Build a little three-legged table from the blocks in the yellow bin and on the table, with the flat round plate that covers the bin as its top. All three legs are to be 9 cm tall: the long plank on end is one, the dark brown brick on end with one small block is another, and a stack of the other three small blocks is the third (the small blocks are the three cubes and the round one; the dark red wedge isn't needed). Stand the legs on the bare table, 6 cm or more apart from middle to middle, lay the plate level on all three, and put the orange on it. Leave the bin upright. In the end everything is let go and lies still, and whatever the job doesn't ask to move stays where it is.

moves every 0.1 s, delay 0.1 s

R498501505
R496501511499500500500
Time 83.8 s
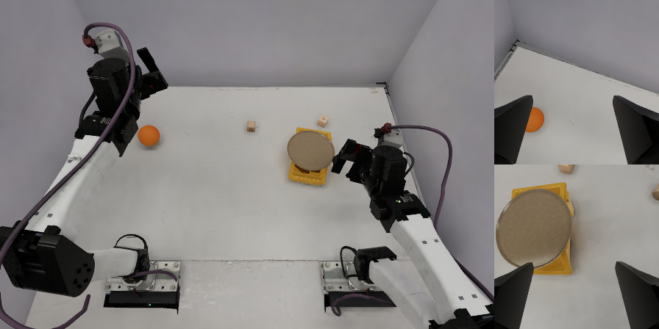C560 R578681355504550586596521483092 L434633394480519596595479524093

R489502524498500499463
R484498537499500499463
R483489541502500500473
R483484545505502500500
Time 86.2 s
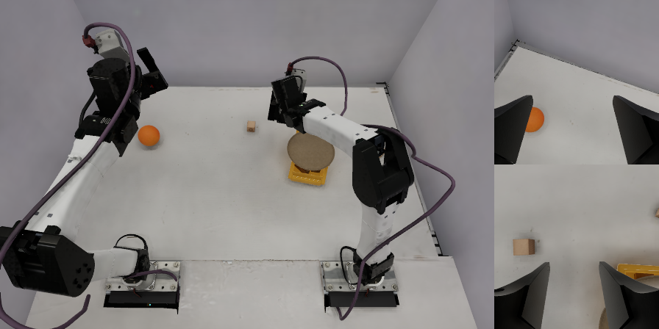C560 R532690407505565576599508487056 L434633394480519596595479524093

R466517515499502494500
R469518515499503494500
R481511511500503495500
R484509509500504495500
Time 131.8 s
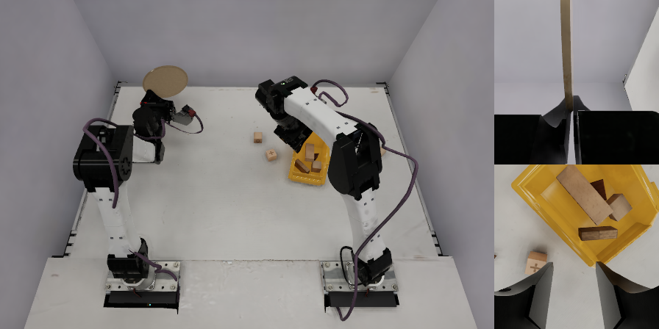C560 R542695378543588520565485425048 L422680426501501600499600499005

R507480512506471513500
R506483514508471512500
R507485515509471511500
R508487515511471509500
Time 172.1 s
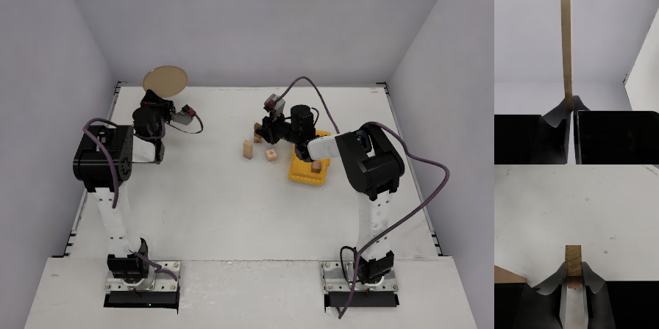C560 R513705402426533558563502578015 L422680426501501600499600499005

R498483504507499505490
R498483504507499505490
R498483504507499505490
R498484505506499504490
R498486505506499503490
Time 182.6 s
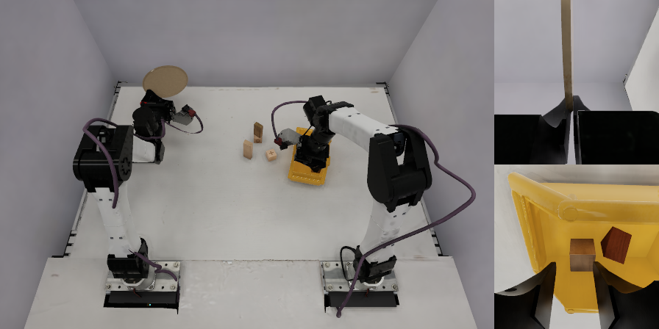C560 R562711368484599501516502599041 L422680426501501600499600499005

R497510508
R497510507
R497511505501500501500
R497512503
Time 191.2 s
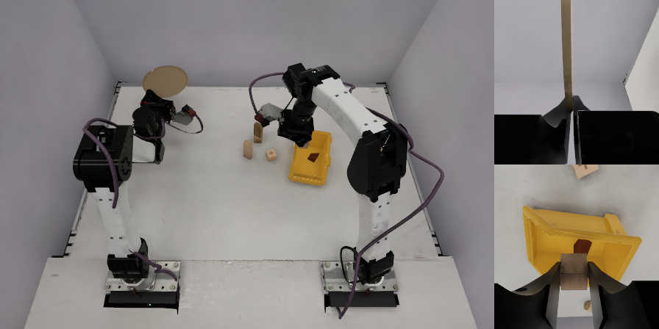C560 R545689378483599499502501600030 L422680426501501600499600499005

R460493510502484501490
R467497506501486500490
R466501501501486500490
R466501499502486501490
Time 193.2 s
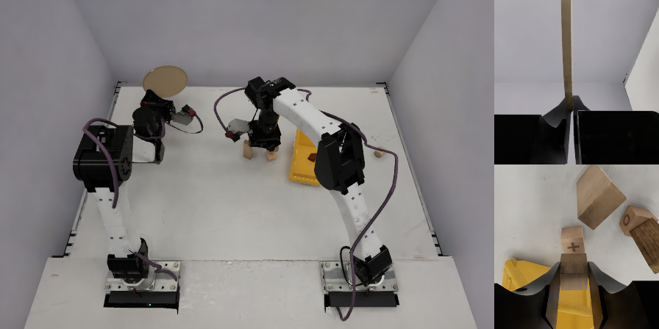C560 R524703383484599496478501598030 L422680426501501600499600499005

R497510498499497499490
R497507498499497500490
R497506498499497500490
R497505498499497500490
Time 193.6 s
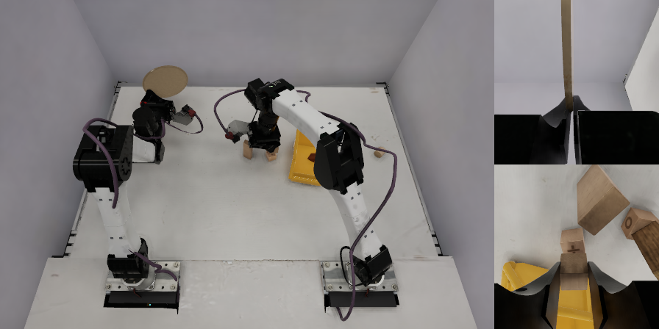C560 R524705383484599495478501598030 L422680426501501600499600499005

R497505498499497500490
R497505498499497500490
R497503499
R497501499
R498500499
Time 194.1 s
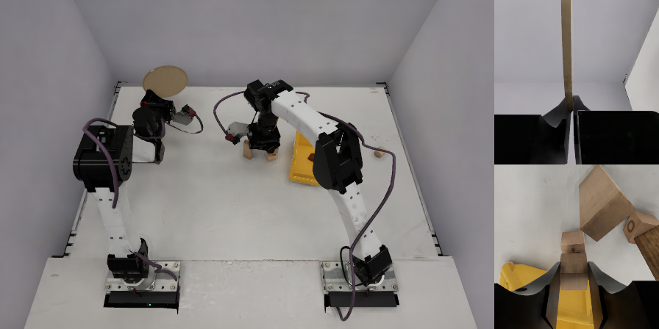C560 R524706383485599494476502597030 L422680426501501600499600499005

R499498500
R499498500
hold
hold
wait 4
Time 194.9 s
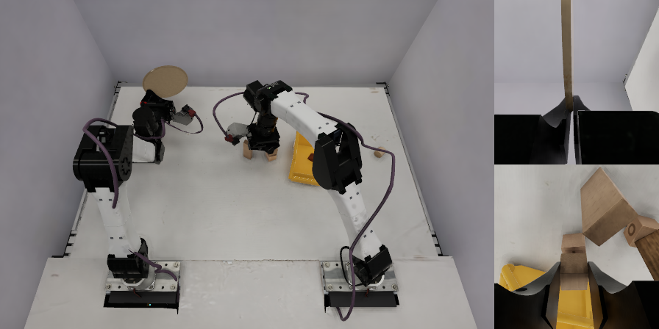C560 R523706382484599494475502597030 L422680426501501600499600499005

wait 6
R499500501
R499501501
R499504500
R499507500
R499509500
R499512500
R500514498
R501517497
R501515497
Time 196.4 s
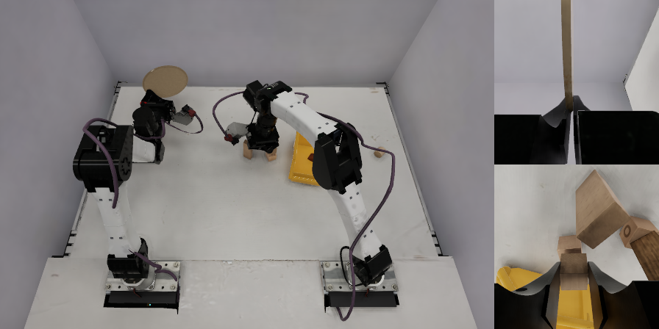C560 R523707383483598495475501597030 L422680426501501600499600499005

R500513498
R500510498
R501510497
R501510497
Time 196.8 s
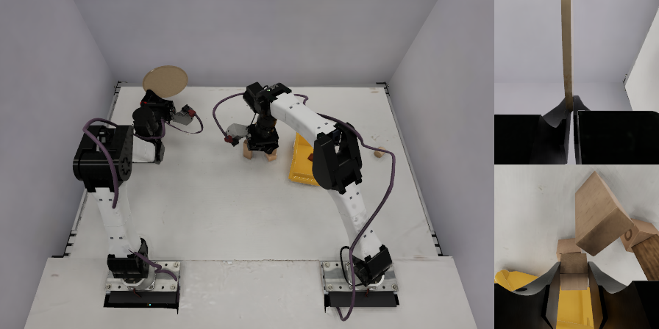C560 R523709383483598495475501597030 L422680426501501600499600499005

R501509497
R501508497
R500500500500500500490
hold
R500499500
hold
R500499500500500500527
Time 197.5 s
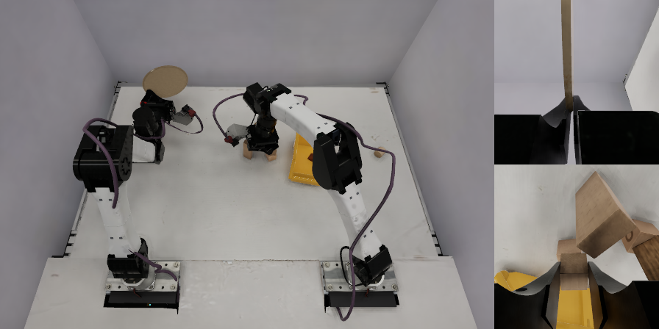C560 R523709383483598495475501597030 L422680426501501600499600499005

R500499500500500500527
R500499500500500500523
hold
hold
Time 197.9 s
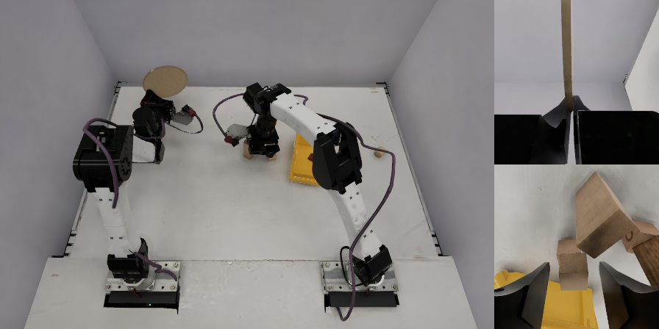C560 R523709383483598495475501597056 L422680426501501600499600499005

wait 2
R500495500
R500491500
R501478500
R501466502502501501500
R512459505503508500500
R524459507503515499500
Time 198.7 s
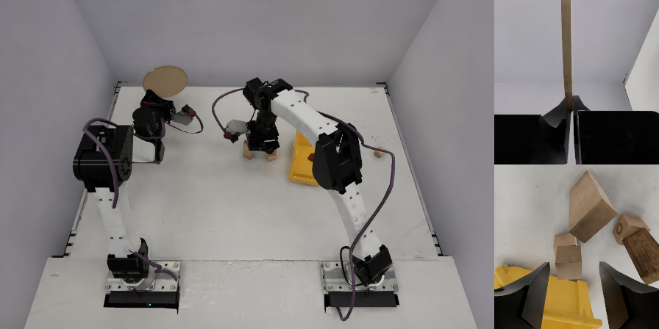C560 R522704385482598497475498597056 L422680426501501600499600499005

R539463510503524498500
R550462516505530497500
R558464520508535497500
R559465520510537497500
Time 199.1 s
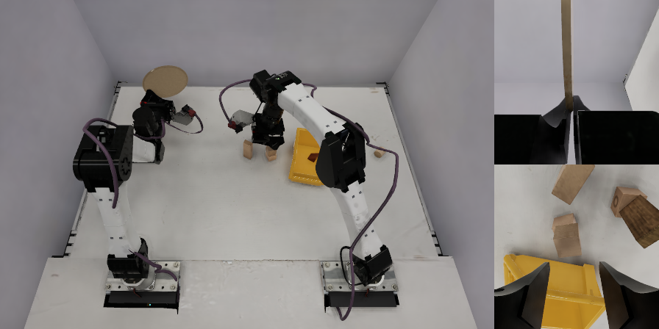C560 R531698387484599501497499600056 L422680426501501600499600499005

R556470517511536498500
R551474517513536499500
R549478518514535499500
R548479519515535500500
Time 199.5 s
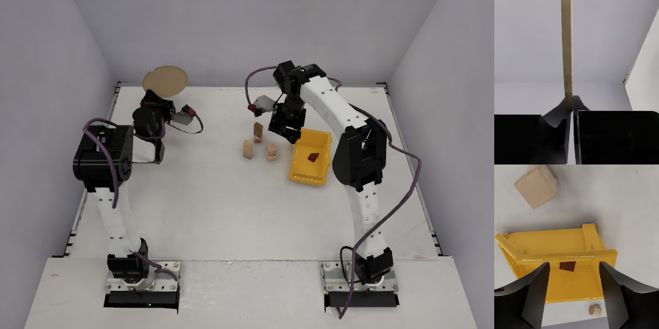C560 R545695389488599508526495597056 L422680426501501600499600499005

R547479520515535500500
R547478520516535500500
R547478519516535500500
R548478516516535500500
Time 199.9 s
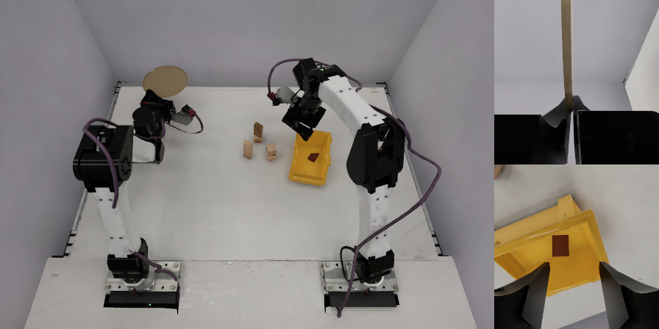C560 R557694391493598517554489583056 L422680426501501600499600499005

R548478515517535500500
R548478514518535500500
R548478514518535500500
R548479513518535501500
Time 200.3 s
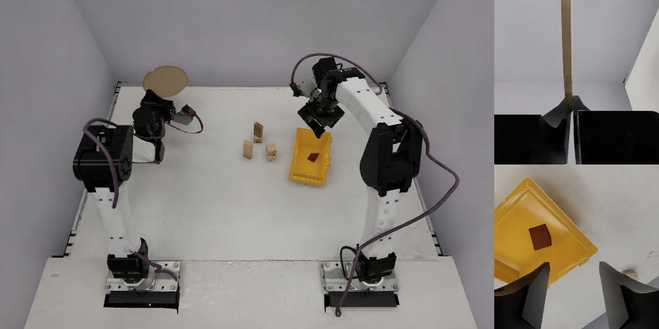C560 R570694392500597526577483562056 L422680426501501600499600499005

R548480513519535501500
R549482511519536500500
R549484510520536500500
R549485511520536500500
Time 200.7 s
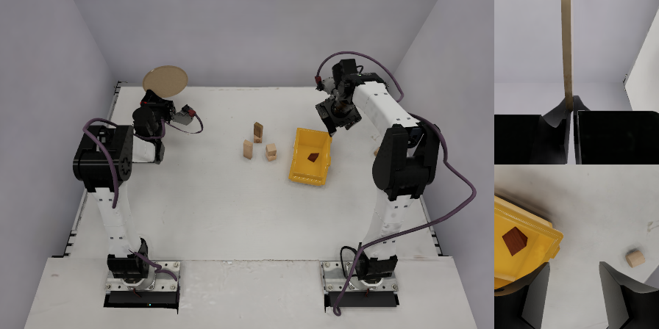C560 R582694392508594533592480534056 L422680426501501600499600499005

R549488510521535500500
R550490510521535500500
R550492509522535499500
R550492509523536499500
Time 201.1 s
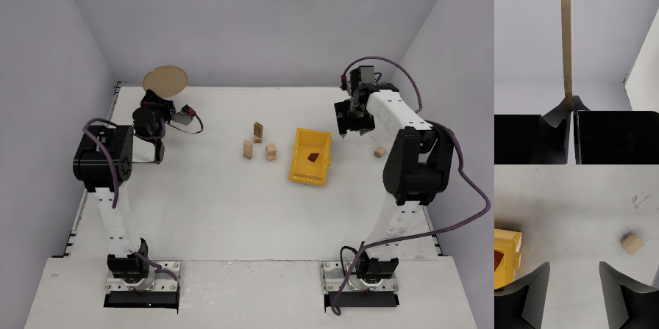C560 R595698391519591538598480499056 L422680426501501600499600499005

R551491508524536499500
R551490508524536498500
R552489507525535498500
R552489507525535497500
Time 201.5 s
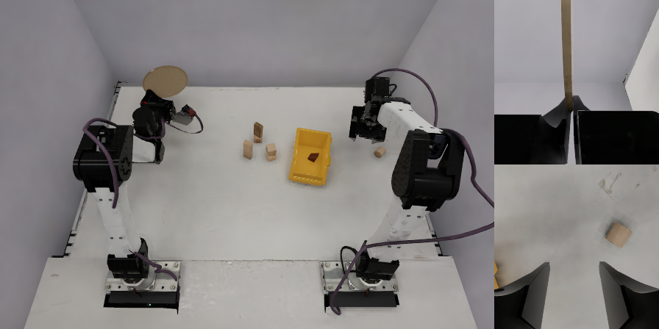C560 R605702389528587540594483471056 L422680426501501600499600499005

R552489505526535497500
R553489505526535497500
R548487505525531496500
R543486506523527496500
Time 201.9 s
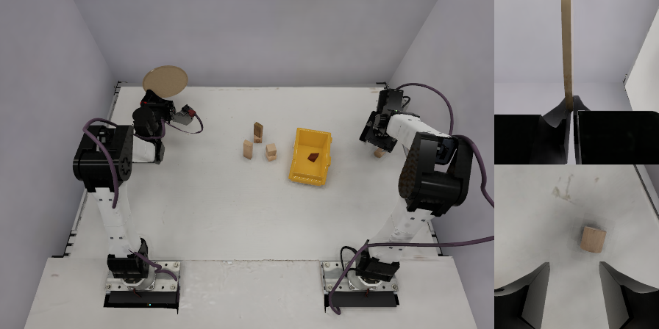C560 R616707386539582541581490443056 L422680426501501600499600499005

R532483509519519495500
R524481511515513494500
R519479511512509494500
R516480509510507494500
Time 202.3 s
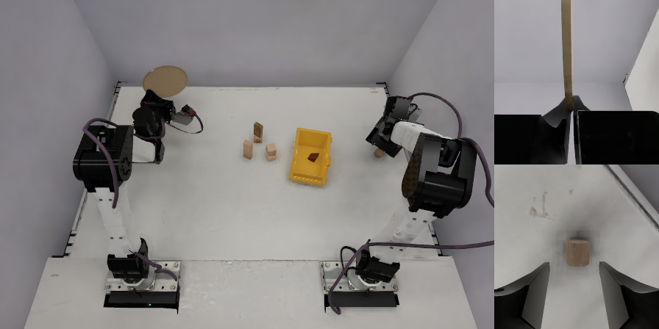C560 R621709386545578543572497431056 L422680426501501600499600499005

R515482506508507494500
R515483504507506494500
R515484503507506494500
R515484503506506494500
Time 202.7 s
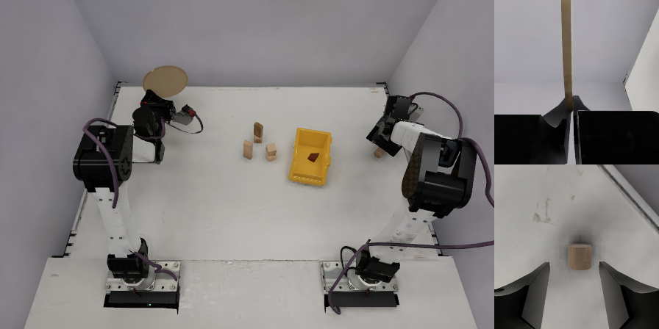C560 R622708387546577544571498430056 L422680426501501600499600499005

R513484503506505495500
R511485503505504496500
R507489503504502498500
R503496501
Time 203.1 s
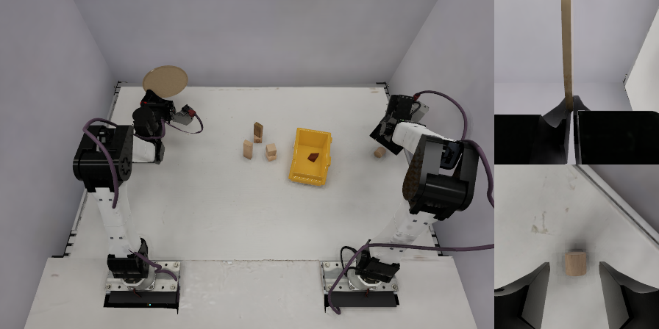C560 R625705388551572546568498427056 L422680426501501600499600499005

R500502499
R498505498
R498505498
R498504499
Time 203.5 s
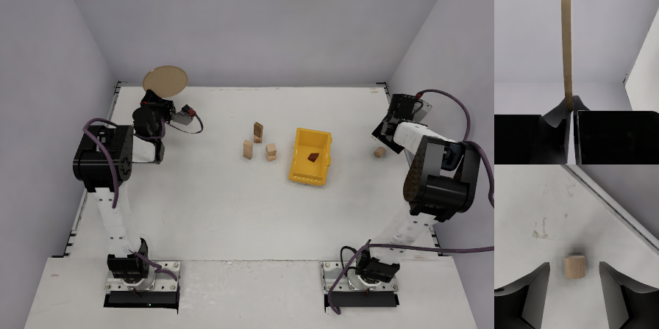C560 R626704389552571547567499426056 L422680426501501600499600499005

R498503500
R498503500
R498503500
R498503500
R498503500
R498503500
R498502500
R499502500
R499502500
R499502500
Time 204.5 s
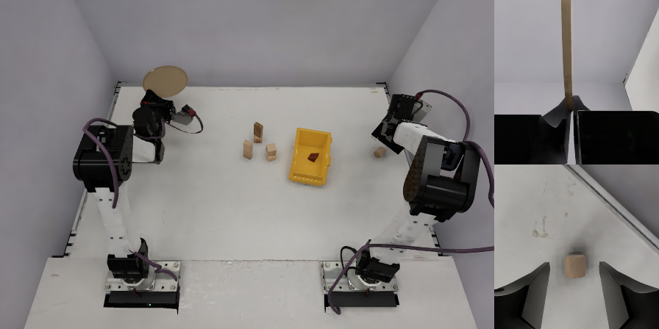C560 R626704389552572547568499426056 L422680426501501600499600499005

R499502499
R500502499
R500502499
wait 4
R500503502
R500504504501499500500
R500509505502498499500
R501512506503498499500
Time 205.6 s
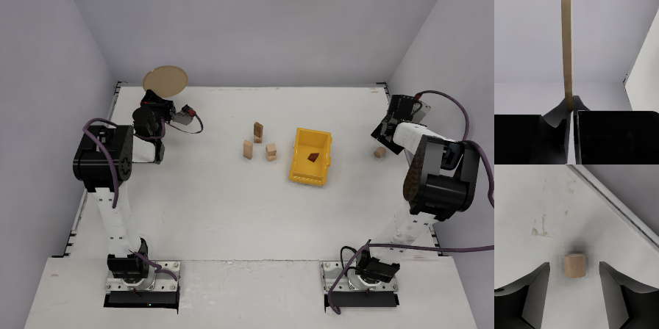C560 R625705388551572546568499427056 L422680426501501600499600499005

R501518505503498499500
R501520504502498499500
R502515504502498498500
R502510505503499498500
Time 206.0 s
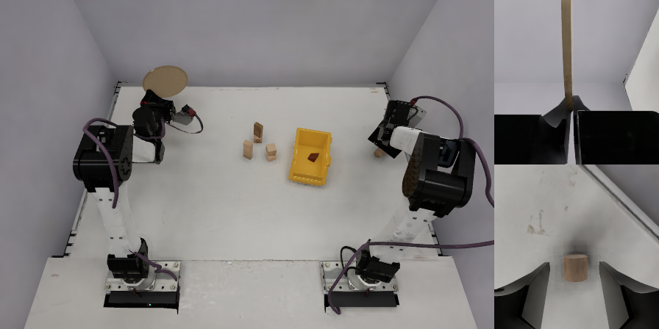C560 R625711388550573546569499427056 L422680426501501600499600499005

R503507506503499498500
R503507505503499498500
R502509503
R502506502
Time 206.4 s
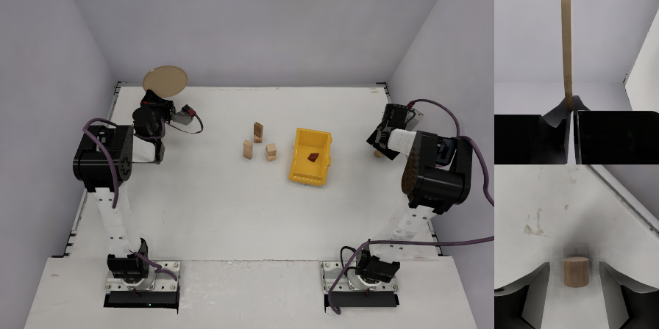C560 R625715388550573547569499428056 L422680426501501600499600499005

R502505502501499499500
R502504502
R501506501500500499500
R501505500
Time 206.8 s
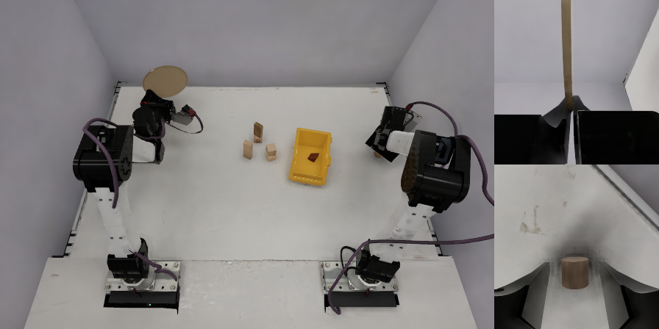C560 R625716388550573547569499428056 L422680426501501600499600499005

R502503501
R502501501
R502500501
R502500501
R502500501
R502499502
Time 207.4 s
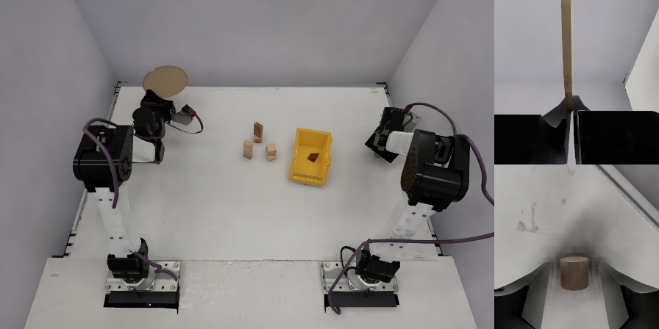C560 R625717388550573546569498428056 L422680426501501600499600499005

R502499501
hold
hold
hold
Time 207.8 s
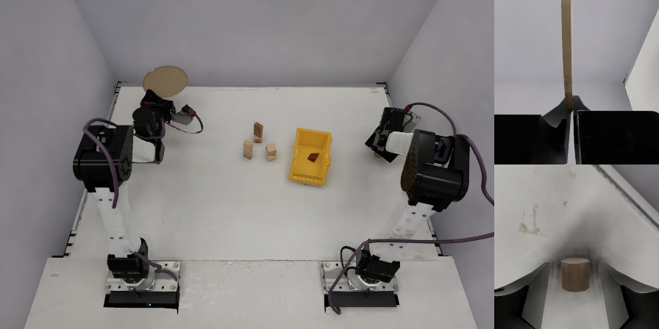C560 R625717388550572547569499428056 L422680426501501600499600499005

hold
R501500499500500500462
R501500499500500500462
R501500499500500500472
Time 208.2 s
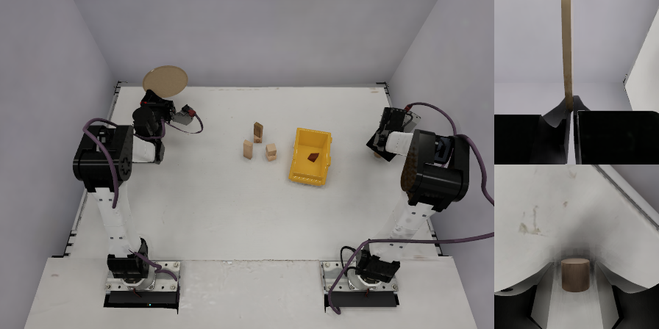C560 R625717388550572547570499428038 L422680426501501600499600499005

R500500500500500500489
R500500500500500500489
R500500500500500500489
R500495500
R500491500
R497482501499498499490
R495473501497496498490
R485467503492488493490
R477461505489480489490
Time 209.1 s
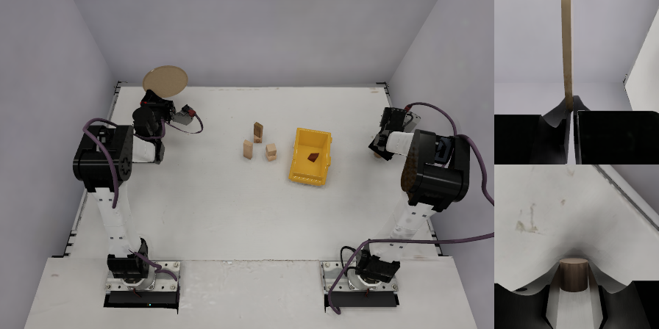C560 R625717387550574546570496429030 L422680426501501600499600499005

R469458509487474486490
R464459509485470484490
R465461507483469483490
R468463504483469482490
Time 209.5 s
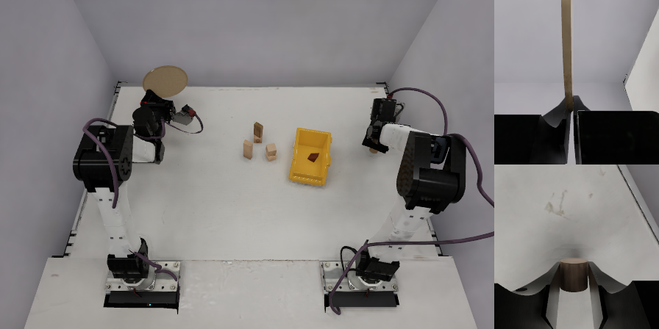C560 R617711389547574547584479449030 L422680426501501600499600499005

R469463502483469481490
R469462502483469481490
R469460503484468481490
R468460504485468481490
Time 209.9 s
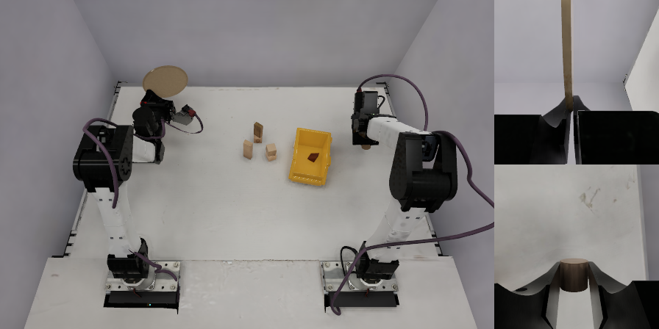C560 R607706390544576548589459482030 L422680426501501600499600499005

R468460502485468480490
R468460501485468480490
R467460502485468480490
R468459502486468480490
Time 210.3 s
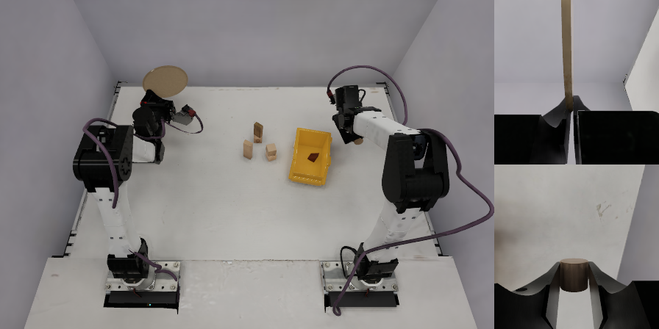C560 R597700391542577549581444518030 L422680426501501600499600499005

R467461502486468480490
R467464500486468479490
R465467500486468479490
R465470500486468479490
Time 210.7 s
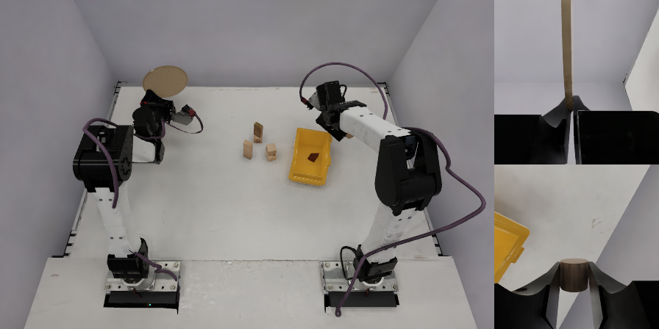C560 R587694392539576551559436550030 L422680426501501600499600499005

R464473500486468478490
R463477499486468478490
R462480498486468477490
R461483498486467477490
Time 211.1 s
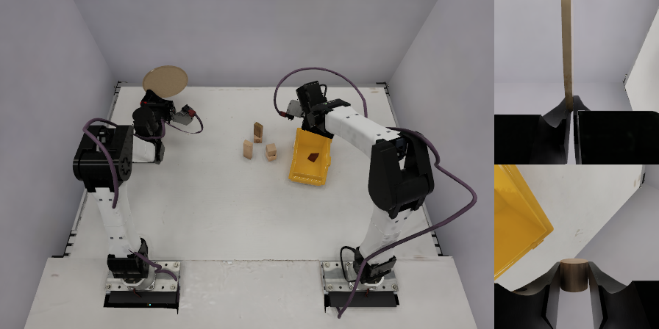C560 R576688393537576554527436572030 L422680426501501600499600499005

R460485498486467476490
R460486498486468476490
R459487496486468475490
R458487495487468475490
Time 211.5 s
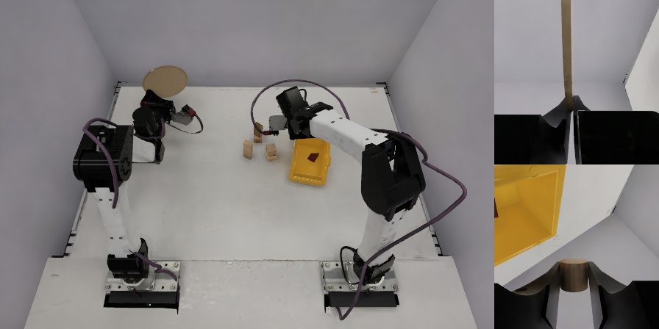C560 R564685393534575557490443582030 L422680426501501600499600499005

R457486493487468475490
R456486492488468475490
R455490491488468474490
R455495489488468474490
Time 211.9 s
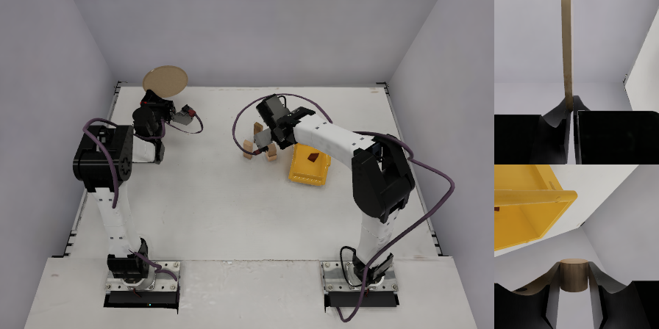C560 R551683392532574559453458578030 L422680426501501600499600499005

R455508487488468473490
R455517486489468473490
R456526484490468473490
R457533483491469473490
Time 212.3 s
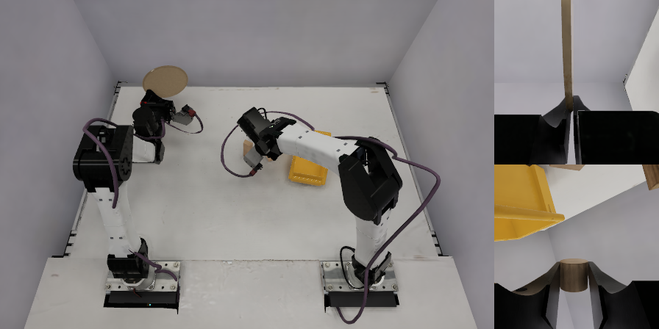C560 R536686389529573561424479561030 L422680426501501600499600499005

R467534486493476479490
R476532491496483485490
R488521496498491491490
R494512499500495494490
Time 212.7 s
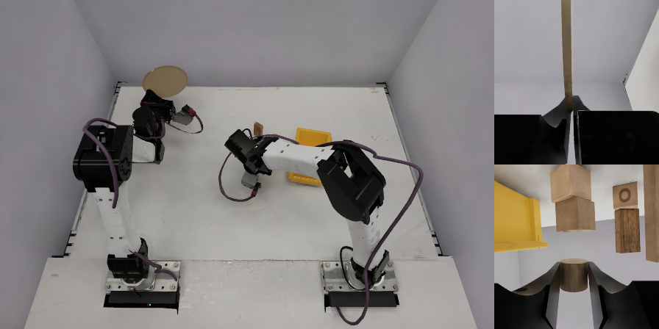C560 R527697385528573562409499542030 L422680426501501600499600499005

R496505499501497496490
R498503497501498497490
R499503496500499497490
R500503495499499497490
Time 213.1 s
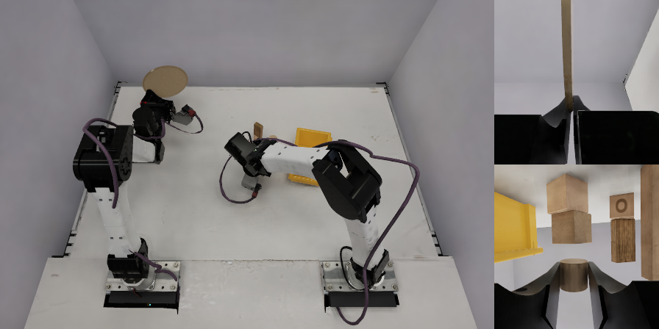C560 R526700385528572563408500540030 L422680426501501600499600499005

R499502496499499497490
R499502495499499497490
R499502495499499497490
R500502495499499497490
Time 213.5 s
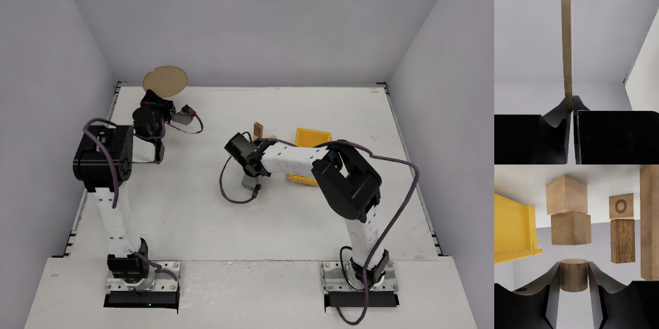C560 R526700386527572564408499540030 L422680426501501600499600499005

R500502495499499497490
R500502496499499497490
R501502497
R502502498
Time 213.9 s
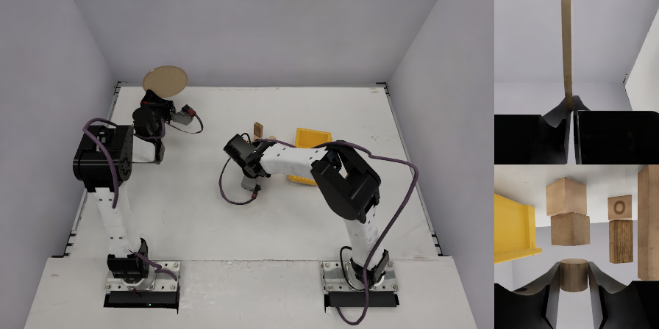C560 R525700385528572564408501539030 L422680426501501600499600499005

R502501498
R502500499
hold
hold
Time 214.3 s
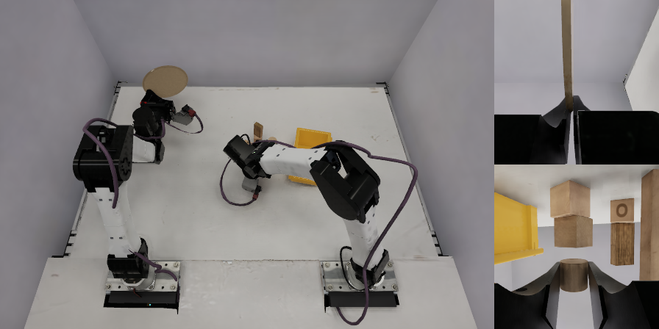C560 R526700384529572563408502539030 L422680426501501600499600499005

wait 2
R500500500
R500501499
R499502498
R499504498
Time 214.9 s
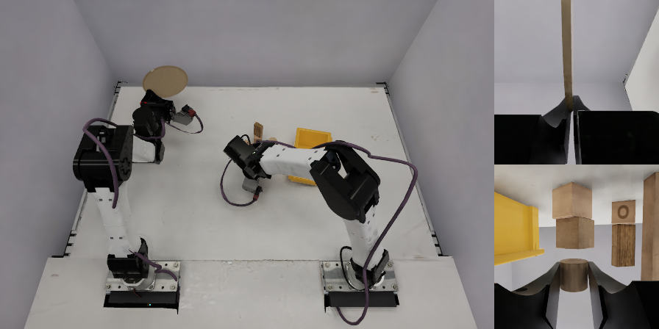C560 R526701384529572563408503539030 L422680426501501600499600499005

R498505499
R498506499
R497507501
R496508501
